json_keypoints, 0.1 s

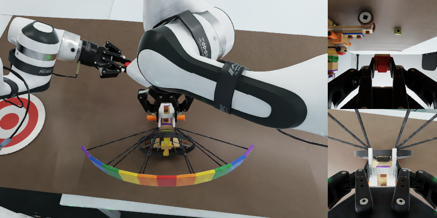R 312 37 248, -27 -5 -96, -10 99 -2, 44. L 528 186 176, 10 -87 -49, 99 11 1, 31. Camera -7 8 859, 49 6 -87, 10 -99 -1
{"right": {"points": [343.8, 42.6, 363.5, 315.0, 5.5, 248.6, 308.4, 68.7, 247.4]}, "left": {"points": [515.6, 289.9, 234.8, 553.2, 188.8, 176.3, 502.6, 183.1, 175.8]}}

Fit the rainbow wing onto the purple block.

{"right": {"points": [342.3, 41.3, 362.9, 313.5, 26.2, 246.8, 310.6, 49.7, 246.9]}, "left": {"points": [515.5, 289.7, 235.0, 538.1, 187.0, 176.3, 517.7, 184.7, 176.1]}}
